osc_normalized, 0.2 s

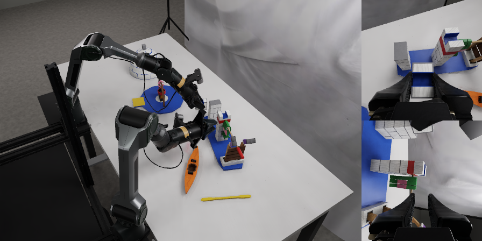R 410 -130 163, 97 8 -21, 21 2 98, 23. L 446 4 150, 55 -34 -76, -43 -90 8, 30. Camera -127 -825 1009, 36 63 -69, 86 -50 0

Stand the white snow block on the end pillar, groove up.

[-0.080, -0.128, -0.026, 0.024, 0.024, -0.110, 0.49, 0.269, 0.014, -0.034, 0.039, -0.025, 0.111, 0.61]
